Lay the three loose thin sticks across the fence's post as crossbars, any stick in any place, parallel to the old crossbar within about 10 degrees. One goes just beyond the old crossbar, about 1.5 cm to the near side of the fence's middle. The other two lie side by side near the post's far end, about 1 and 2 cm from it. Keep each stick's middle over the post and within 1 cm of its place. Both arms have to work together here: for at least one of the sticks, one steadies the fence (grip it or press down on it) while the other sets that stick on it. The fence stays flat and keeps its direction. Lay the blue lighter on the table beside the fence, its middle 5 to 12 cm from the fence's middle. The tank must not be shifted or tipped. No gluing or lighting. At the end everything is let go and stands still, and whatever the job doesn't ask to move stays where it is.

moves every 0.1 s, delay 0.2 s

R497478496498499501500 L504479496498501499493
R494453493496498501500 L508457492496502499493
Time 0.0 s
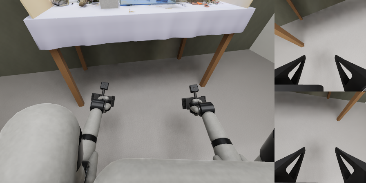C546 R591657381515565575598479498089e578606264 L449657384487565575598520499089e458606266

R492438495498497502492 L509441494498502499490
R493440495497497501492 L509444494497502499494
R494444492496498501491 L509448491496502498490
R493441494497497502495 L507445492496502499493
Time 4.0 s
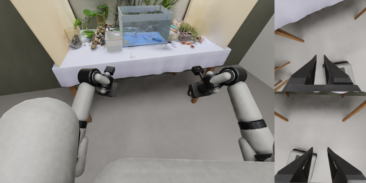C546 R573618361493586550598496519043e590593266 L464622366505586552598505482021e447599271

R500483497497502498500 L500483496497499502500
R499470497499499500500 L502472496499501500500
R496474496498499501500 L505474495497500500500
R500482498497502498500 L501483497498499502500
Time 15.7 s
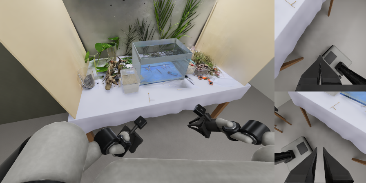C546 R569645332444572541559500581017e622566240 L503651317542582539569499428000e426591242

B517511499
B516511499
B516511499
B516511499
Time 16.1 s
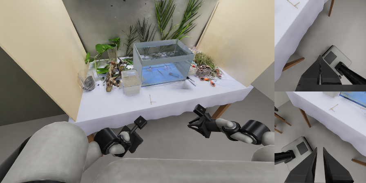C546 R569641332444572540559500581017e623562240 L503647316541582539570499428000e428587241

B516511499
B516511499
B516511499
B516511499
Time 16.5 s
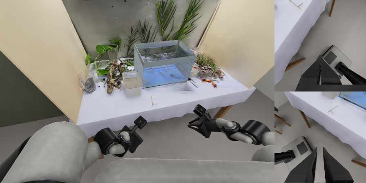C546 R569647330444572541559500581017e622567238 L503652314541582539569499428000e426592239

B516511499
B516511499
B516511499
B516511499
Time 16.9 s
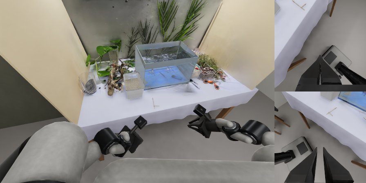C545 R568641332444572541559500581017e622562240 L502647316541582539569499428000e426587242

B516511499
B516511499
B516511499
B517511499
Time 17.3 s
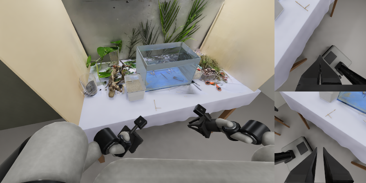C545 R570646336444572541559500580017e623567244 L504651320542582539569499428000e427592246

B517511499
B517511499
B516511499
B516511499
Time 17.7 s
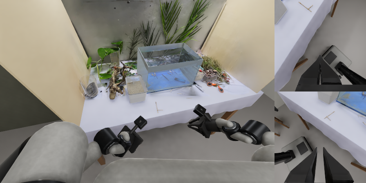C546 R570646330443572540558500581017e624567239 L504652314541582540570499429000e429592238

B516510499
B516510499
B516511499
B516511499
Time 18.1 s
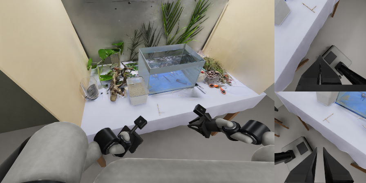C545 R563644330444572541559500581017e616564238 L497649314541582539569499428000e421590239

B516511499
B516511499
B516511499
B516511499
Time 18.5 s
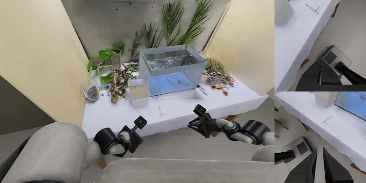C546 R572647329444572541559500580017e624567236 L506652313542582539569499428000e429592239

B516511499
B516511499
B516511498
B517511499
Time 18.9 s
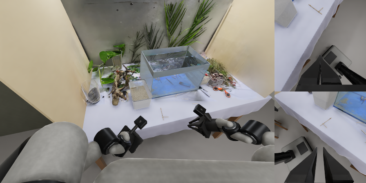C546 R569646332444572540559500581017e622566240 L503651316541582539570499428000e427592241

B517511499
B517511499
B516511499
B516511499
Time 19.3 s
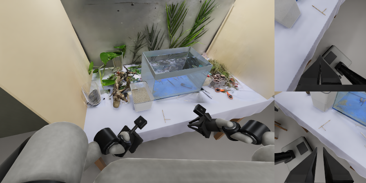C546 R570644333444572541559500581017e623565241 L504650317541582539569499428000e428590242

B516511499
B516511499
B516511499
B516511499
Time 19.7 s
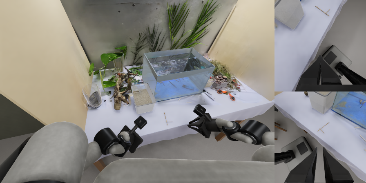C546 R569647332445572542561500579017e620567239 L503652317542582538568499426000e425592244

B516511499
B516510499
B516510499
B516511499
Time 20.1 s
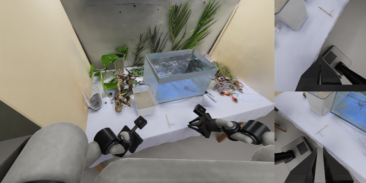C546 R569645330444572541560500580017e622566237 L503651314542582539569499427000e427591240

B512508499
B508506499
B504503499
hold
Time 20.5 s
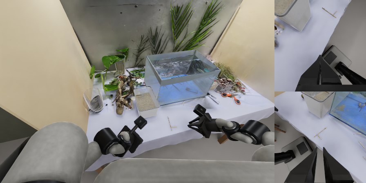C546 R567646332444572541559500580017e619567239 L500651316542582539569499428000e424592242

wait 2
R502502509501507501500 L510501505502499499500
R504504519502514501500 L519502509504499497500
R506503526503518500500 L524502512504499496500
R507500530504518500500 L523502514504499497500
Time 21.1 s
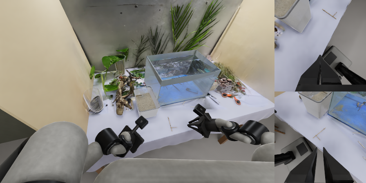C546 R567647333446572544564501577017e618569239 L503652317543581540569499428000e426593242

R507500530504518501500 L524501514505498496500
R507502527503518501500 L524501514505498496500
R505502526503518501505 L523502512504499497500
R505502526503518501505 L524501513504499497500
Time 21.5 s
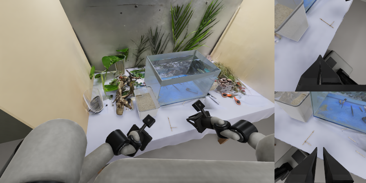C546 R570649343459569559581499558017e612580239 L513653321546576545570500429000e432598244

R505503526503518501506 L524501514504499496500
R506503526503517501500 L525501513504499496500
R505502526503517501500 L525502512504499497500e524512500
R505502525502518500500 L525501512505499496500e526512498
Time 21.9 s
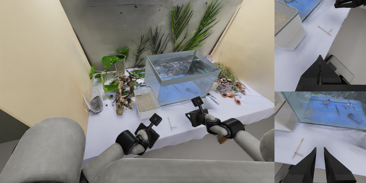C546 R573651353475567570593498536023e604591241 L523654325550571549571500429000e440603245

R503503525502518501505 L527502510504499495500
R504503525503517501505e459527512 L526504508502500496500
R504502525503517501505e454526513 L527503509503500496500
R503502524503518502500 L526501511504499496500e526508500
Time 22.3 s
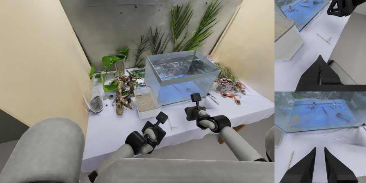C546 R576653363493564576599497511026e593599247 L532655330552565555572501431000e449607246

R503505523502518502500 L526501511504499496500e527508499
R503501525503517501500e457511522 L527502508503500495500
R500497518503510501500e463509514 L516503504501501497500
R500498514502509502500 L512502502500501498500
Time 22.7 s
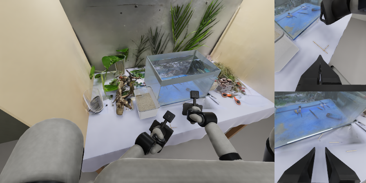C546 R579656371512562578599498486029e578607253 L542655335554559560573502432000e457610246

R502502513501510501500 L511503503501500498500
R504502513501510500500e470501516 L510505502e513502496
R501496513502507500500e470501513 L507503501e511502495
R499500509502504501505 L505504499
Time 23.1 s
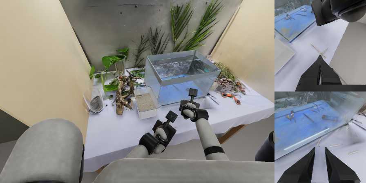C546 R580657377522561576596499472029e566609259 L546657336555557561574501432000e462611247

R497505506501503501505 L501505500
R501505504500503501500e481499507 L501505500
R502503506501503500500e477498508 L501505500
R498504505501503501500 L501505499
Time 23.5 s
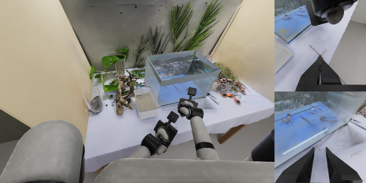C546 R580659380527560575594500466033e559609263 L547657336556556561573501432000e464611246

R495505503 L500503499
R499500502 L501502499
R502497502e491499502
R502496502e491499502
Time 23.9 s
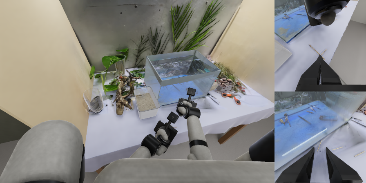C546 R580661381529560575593501463033e553609265 L547658336556556561573501432000e464611246

R498498501
R499497501
R499498501
R500498501
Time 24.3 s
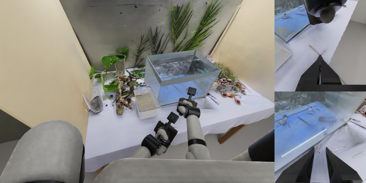C546 R581660382530559575593500463033e552609266 L548659336556557561573500432000e464611246

hold
hold
hold
hold
hold
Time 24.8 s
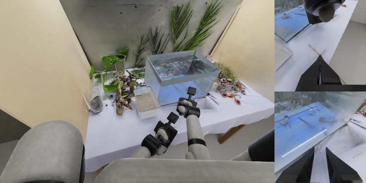C546 R580659382529559575593501463033e551609266 L548659336556557560573500432000e465611246

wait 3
R500502499
R501505499
R501505499
R500507499e483498503
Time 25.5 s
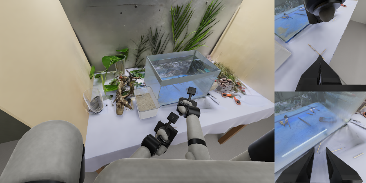C546 R581659382530559575593501463033e551608266 L548659336556557560573500432000e465611246

R500508499e480497504
R497510498
R496511498499501501500
R500507498
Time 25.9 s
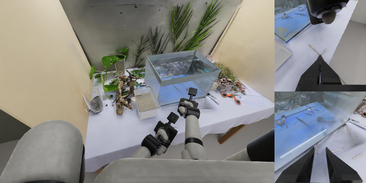C546 R582661382530558576593500463033e547608267 L548659336556557560573500432000e465611246

R499504500e489497504
R500503500e487496504
R496504500
R495505501
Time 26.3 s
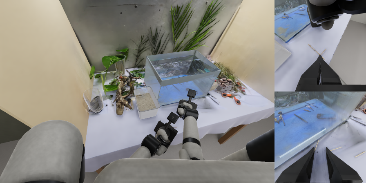C546 R583664381531559574592500461033e545607268 L548659336556557560573500432000e465611246

R498505500
R499505499
R500503500e492497503
R499504500e491496504
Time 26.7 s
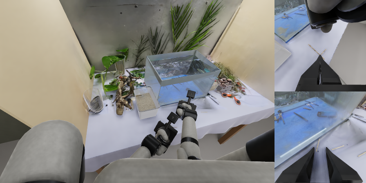C546 R582666381531559574592500462033e543607269 L548659336556557560573500432000e465611246

R496505500
R496506500
R497507499
R497508499
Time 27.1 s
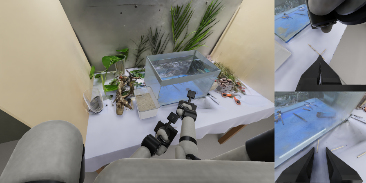C546 R582666381531558575592500461033e541606270 L548659336556557560573500432000e465611246

R500500500500500500500
R500500500
hold
hold
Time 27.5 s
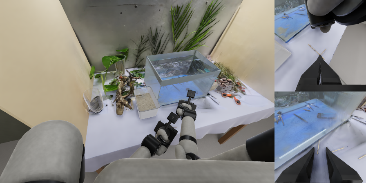C546 R582666382531558575592500461033e541606271 L548659336556557560573500432000e465611246

R499501499500500500467
R499501499500500500467
R499501500500500500482
hold
hold
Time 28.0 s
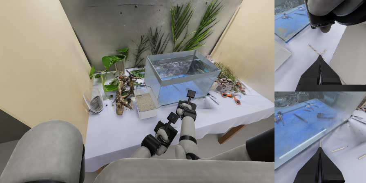C546 R582666382531558575592500461001e541606271 L548659336556557560573500432000e465611246

hold
R500496498
R500492497
R502486492
R503480491
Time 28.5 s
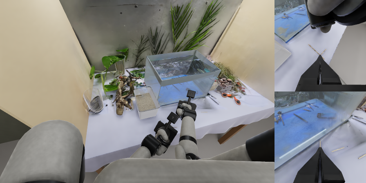C546 R582665382532558575592500461001e541606270 L548659336556557560573500432000e465611246

R503486494
R502496497e493499498
Re494498501
hold
